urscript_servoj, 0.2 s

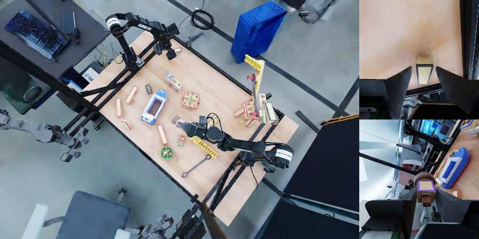R joints 19 81 26 52 3 69, -115 -65 220, -25 97 -6, 36 3 -93, 31. L joints 67 88 40 -27 2 -177, 258 342 31, 22 -12 -97, 45 89 -1, 50. Camera -271 -193 1109, 18 16 -97, 65 -76 0
servoj([0.3386, 1.4174, 0.4578, 0.9106, 0.0518, 1.2097]) # right
rq_move(155) # right
servoj([1.1707, 1.5340, 0.6998, -0.4764, 0.0410, -3.0869]) # left
rq_move(94) # left

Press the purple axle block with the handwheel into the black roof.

rq_move(255) # right
servoj([1.1674, 1.5474, 0.6932, -0.4592, 0.0360, -3.0865]) # left
rq_move(97) # left
